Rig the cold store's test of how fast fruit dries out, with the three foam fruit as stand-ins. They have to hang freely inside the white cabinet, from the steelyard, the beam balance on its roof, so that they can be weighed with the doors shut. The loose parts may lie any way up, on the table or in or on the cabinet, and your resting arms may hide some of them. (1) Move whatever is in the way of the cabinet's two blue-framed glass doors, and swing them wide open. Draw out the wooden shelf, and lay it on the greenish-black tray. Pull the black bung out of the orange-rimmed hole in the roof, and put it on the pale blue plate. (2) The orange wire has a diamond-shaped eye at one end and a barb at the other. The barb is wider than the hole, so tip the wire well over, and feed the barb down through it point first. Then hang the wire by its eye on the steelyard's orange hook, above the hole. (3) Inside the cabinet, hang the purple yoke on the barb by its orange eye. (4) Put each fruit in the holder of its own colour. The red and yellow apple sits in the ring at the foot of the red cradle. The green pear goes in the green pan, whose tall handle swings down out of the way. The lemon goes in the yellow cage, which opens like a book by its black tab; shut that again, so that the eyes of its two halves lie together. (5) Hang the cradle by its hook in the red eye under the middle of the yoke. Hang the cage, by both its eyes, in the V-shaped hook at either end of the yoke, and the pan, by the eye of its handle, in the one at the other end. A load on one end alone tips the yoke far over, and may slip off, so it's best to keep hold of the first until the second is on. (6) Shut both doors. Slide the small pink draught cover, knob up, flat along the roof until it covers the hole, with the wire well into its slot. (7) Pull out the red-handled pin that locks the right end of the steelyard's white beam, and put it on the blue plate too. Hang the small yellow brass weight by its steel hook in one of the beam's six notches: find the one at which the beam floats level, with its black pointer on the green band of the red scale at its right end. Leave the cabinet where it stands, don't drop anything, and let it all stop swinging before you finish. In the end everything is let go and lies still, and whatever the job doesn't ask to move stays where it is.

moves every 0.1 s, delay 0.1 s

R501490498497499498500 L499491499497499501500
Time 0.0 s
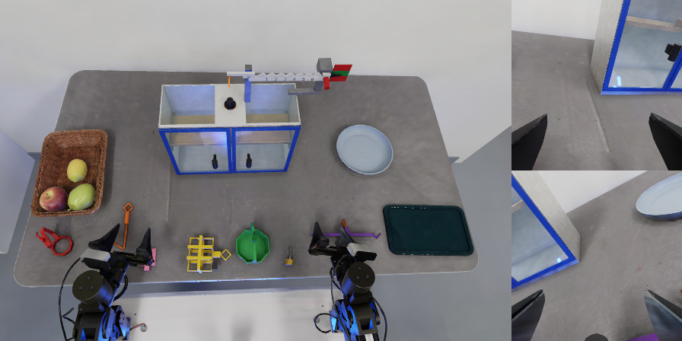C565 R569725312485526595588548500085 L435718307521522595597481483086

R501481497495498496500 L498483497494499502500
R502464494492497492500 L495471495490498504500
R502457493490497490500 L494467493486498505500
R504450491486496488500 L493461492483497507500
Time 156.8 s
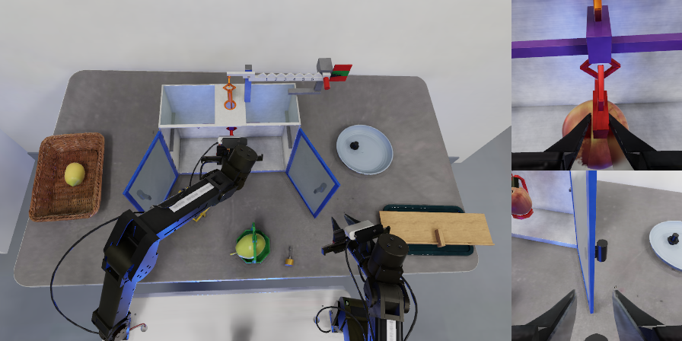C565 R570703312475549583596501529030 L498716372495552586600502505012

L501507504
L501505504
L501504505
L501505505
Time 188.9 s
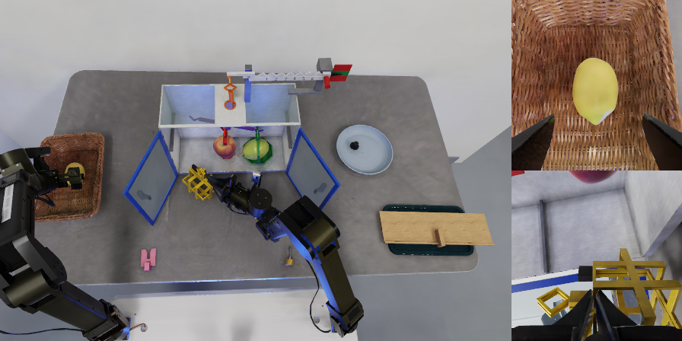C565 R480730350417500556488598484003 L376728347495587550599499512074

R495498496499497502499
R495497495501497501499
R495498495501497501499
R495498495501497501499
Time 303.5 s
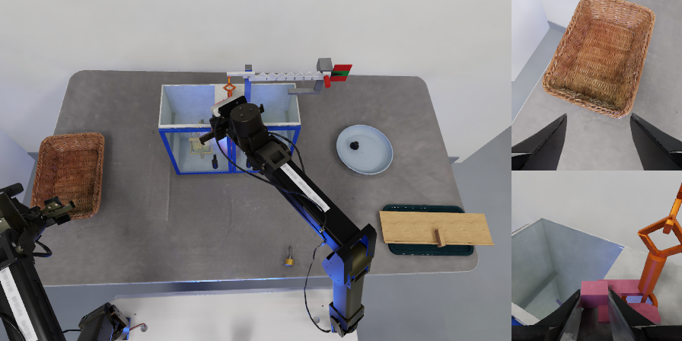C565 R490676375451539578584500554022 L390691310473578556589499545053

R506500502
R506500502
R505500501
R502499499
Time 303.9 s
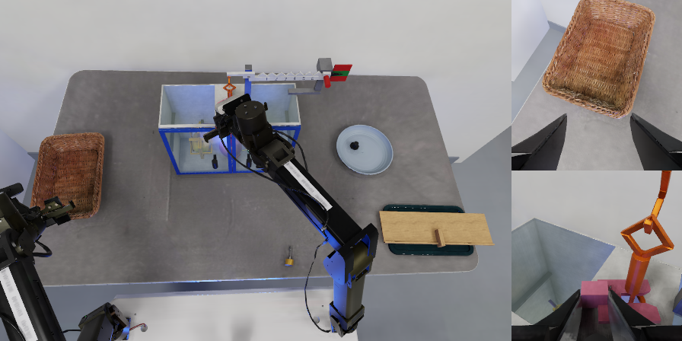C565 R492676376451539578584500554022 L390691310473578556589499545053

R501500498
R501500498
R500500498
hold
hold
hold
R500499498
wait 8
R500501500500500499514
R500499500501500499509
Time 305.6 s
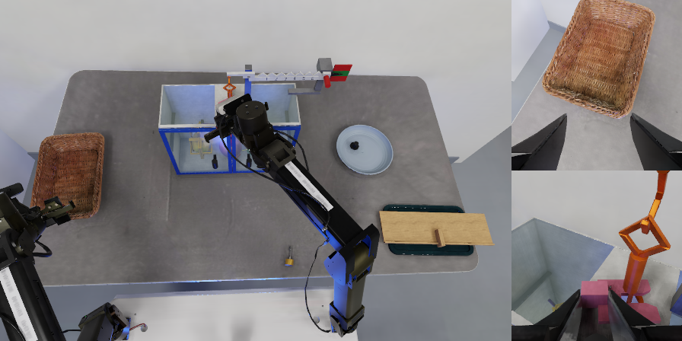C565 R492676376451539578584499554022 L390691310473578556589499545053

R500499500500500500506
hold
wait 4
R501494500
R502489499
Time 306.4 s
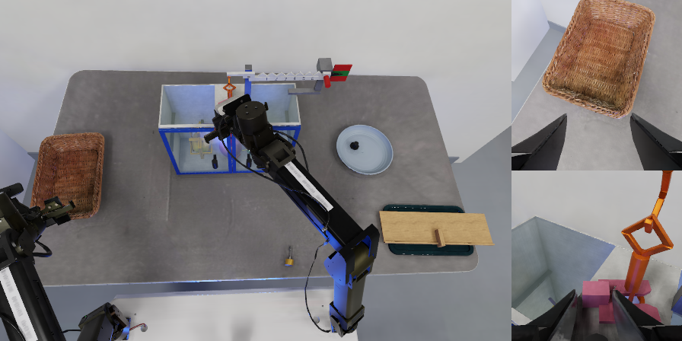C565 R492676376450539577584498554030 L390691310473578556589499545053

R508487488
R514488477
R522485474499502498500
R527484477499504495500
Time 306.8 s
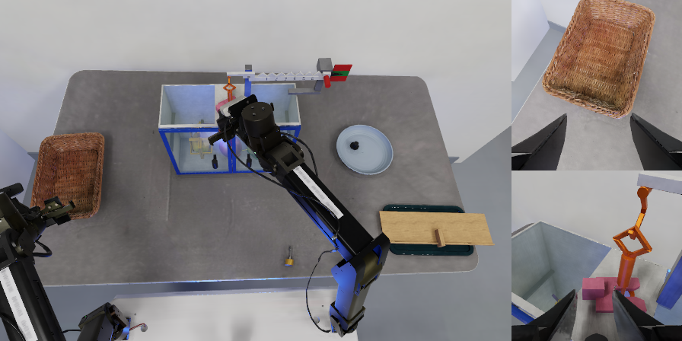C565 R496670370450539578584499554030 L390691310473578556589499545053

R546484488498513491500
R563482497497521489500
R573479501498525493500
R574477499499524498500
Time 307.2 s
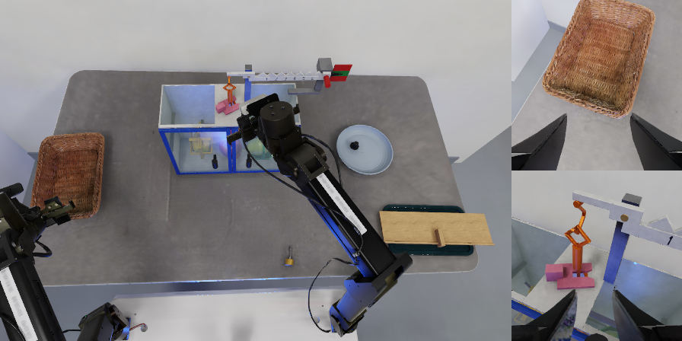C565 R514661367468543584591491540030 L390691310473578556589499545053

R568481497500519504504
R562485497500515507500
R551488500501511507500
R542492503500508505500
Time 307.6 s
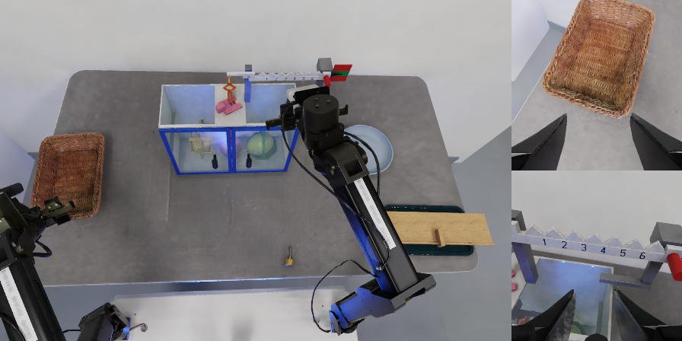C565 R540652367487541590599495516033 L390691310473578556589499545053

R532495505500506503500
R528495505501505502500
R520495504502503501500
R514495503502502501500
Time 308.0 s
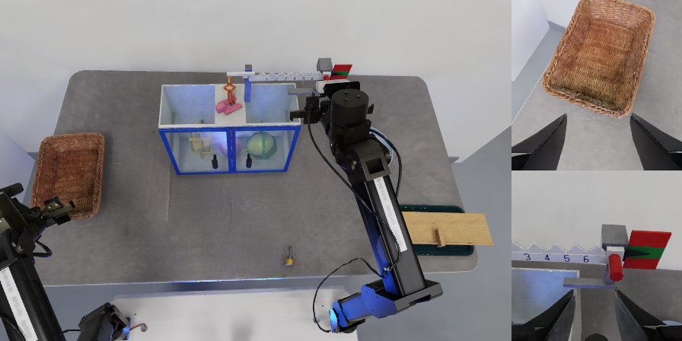C565 R552650369493541591600498508033 L390691310473578556589499545053

R508495502
R505497502
R502498501
hold
